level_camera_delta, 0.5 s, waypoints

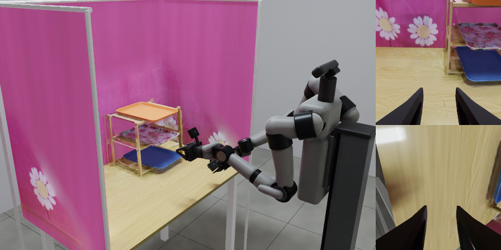R 124 875 1741, -51 78 36, -64 -62 45, 33. L -34 715 1622, -79 17 59, 60 0 80, 36. Base. Camera 965, 0 34 94, 100 0 0

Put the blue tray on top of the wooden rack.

R500500500500500500501 L500500500500500500501 B524496500
